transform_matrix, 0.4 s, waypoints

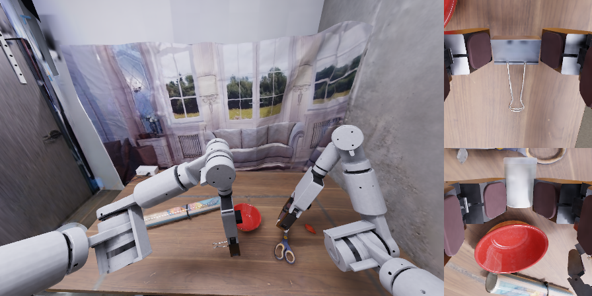R 489 -275 102, -4 33 -94, -83 51 21, 23. L 423 -61 78, 2 -14 -99, -100 -1 -2, 46. Base. Camera 49 -3 717, 89 -2 -46, -2 -100 0
right matrix: -0.550 -0.834 -0.038 0.489 -0.795 0.509 0.330 -0.275 -0.256 0.212 -0.943 0.102; gripper: 0.023
left matrix: 0.012 -1.000 0.018 0.423 -0.990 -0.014 -0.143 -0.061 0.144 -0.016 -0.990 0.078; gripper: 0.046
base: 0.000 0.000 0.000

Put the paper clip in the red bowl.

right matrix: -0.549 -0.835 -0.039 0.489 -0.795 0.507 0.333 -0.275 -0.258 0.214 -0.942 0.102; gripper: 0.022
left matrix: -0.057 -0.997 0.047 0.446 -0.971 0.044 -0.236 -0.073 0.233 -0.059 -0.971 0.123; gripper: 0.045
base: 0.000 0.000 -0.001
